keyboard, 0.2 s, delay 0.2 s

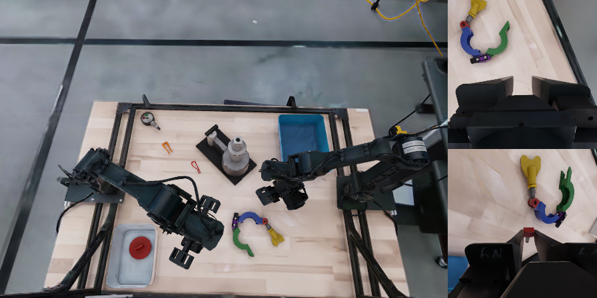R 172 953 248, -31 93 -22, -83 -37 -42, 16. L -42 787 93, 32 93 -17, -43 -2 -90, 22. Camera 1031, 1 91 42, 100 -1 0

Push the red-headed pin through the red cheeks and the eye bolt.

R> a2 r2 s6 k7 e4 l2 x16
